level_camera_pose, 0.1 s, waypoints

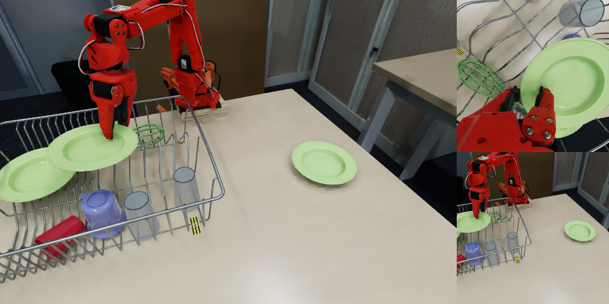R -186 266 360, -8 98 -16, -33 -17 -93, 21. Camera 382, 1 66 75, 100 -1 0
R454567340492598484467483407021

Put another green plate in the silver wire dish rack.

R437573338488598484440480422000
